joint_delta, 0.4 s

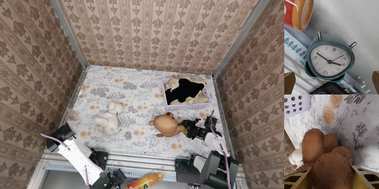R joints -18 66 24 -28 -49 36, 225 -251 70, 44 64 -63, -51 -40 -76, 43. L joints -128 79 54 -65 0 1, -133 135 97, -1 0 -100, -76 64 1, 94. Camera -115 -4 962, 54 3 -84, 9 -100 1

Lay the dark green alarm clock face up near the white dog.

R500500500500492500533 L504536456574499504501
